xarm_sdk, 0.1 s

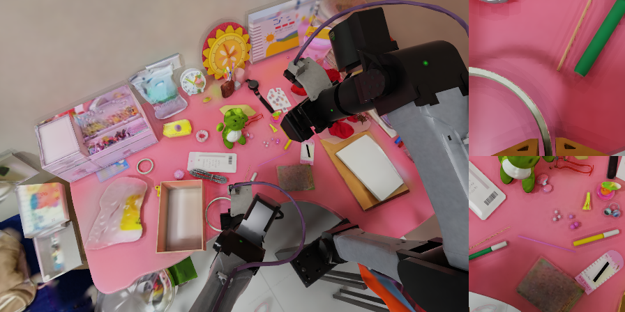R 279 -258 276, 44 8 -89, 16 -99 -1, 73. L 214 -64 41, 49 -20 -85, -43 -90 -4, 4. Camera 115 10 702, 34 -21 -92, -52 -85 0
right.set_servo_cartesian([279.1, -258.1, 276.2, -179.4, -26.7, 9.2])
right.set_gripper_position(668)
left.set_servo_cartesian([214.0, -63.7, 41.1, -177.5, -31.9, -26.7])
left.set_gripper_position(37)

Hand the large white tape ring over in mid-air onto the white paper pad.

right.set_servo_cartesian([288.1, -248.9, 263.4, -179.8, -30.2, 21.8])
right.set_gripper_position(559)
left.set_servo_cartesian([216.4, -83.2, 79.7, -179.4, -34.3, -33.2])
left.set_gripper_position(0)
